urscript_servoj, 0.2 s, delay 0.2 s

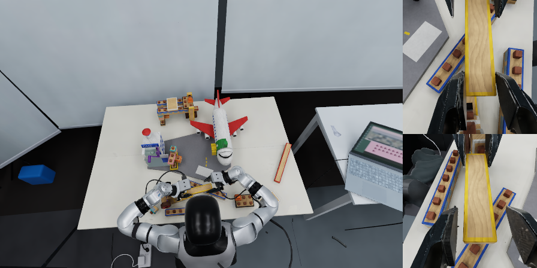R joints -49 -57 39 -7 40 15 63, 241 -29 117, -14 86 -50, 99 16 0, 50. L joints -52 78 -39 -35 -57 44 -35, 225 57 116, 10 -70 -71, -99 -15 1, 31. Camera -83 6 1153, 52 -3 -85, -9 -100 -2
servoj([-0.8493, -1.0024, 0.6862, -0.1245, 0.6975, 0.2685, 1.1061]) # right
rq_move(94) # right
servoj([-0.9006, 1.3539, -0.6780, -0.6045, -1.0016, 0.7695, -0.6079]) # left
rq_move(156) # left

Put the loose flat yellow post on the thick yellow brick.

servoj([-0.8822, -1.1200, 0.6102, -0.1618, 0.7999, 0.3204, 1.1684]) # right
rq_move(90) # right
servoj([-0.7678, 1.7042, -0.5294, -0.5409, -1.1011, 0.5234, -0.8155]) # left
rq_move(196) # left
